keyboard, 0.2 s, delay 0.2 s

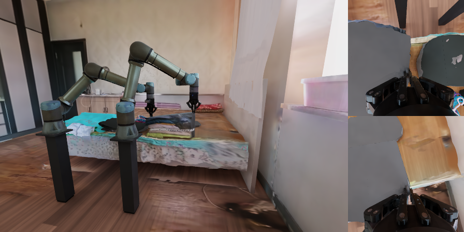R 175 197 1267, 4 99 10, 92 1 -40, 12. L -229 262 1435, 0 100 3, -96 0 27, 10. Camera 438, 0 18 98, 100 0 0

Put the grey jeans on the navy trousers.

R> a2 r12 x12 L> d2 r15 s1 x10
